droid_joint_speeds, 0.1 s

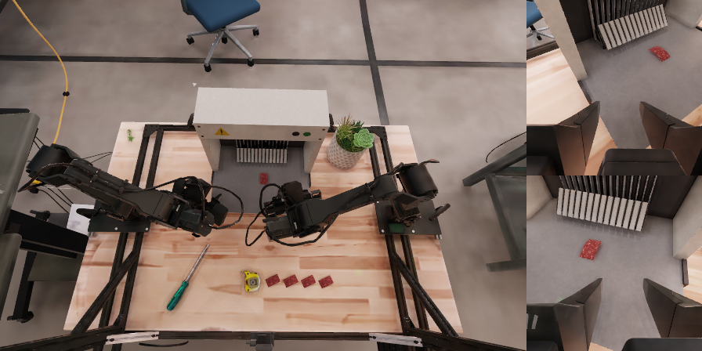R joints 13 113 79 -54 50 87, 47 -72 124, 74 20 -64, 26 -97 0, 42. L joints -17 80 44 -36 -47 -66, 42 165 132, 64 -42 -64, -55 -84 0, 42. Camera -257 7 932, 41 0 -91, 1 -100 1

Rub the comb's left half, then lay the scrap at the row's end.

[-0.30, 0.60, 0.85, -0.41, 0.03, 0.15, 0.47, -0.38, -0.67, -0.41, -0.23, 0.02, 0.10, 0.46]
